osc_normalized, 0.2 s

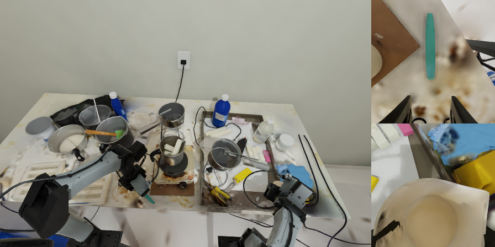R 208 -471 90, 56 -29 -78, -48 -88 -1, 71. L 212 163 76, -11 -12 -99, -80 60 2, 41. Camera -65 -50 869, 64 1 -77, 4 -100 2

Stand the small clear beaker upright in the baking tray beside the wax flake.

[0.011, -0.008, -0.021, -0.018, -0.012, -0.001, 0.39, 0.013, -0.052, -0.051, -0.029, -0.028, 0.016, 0.33]
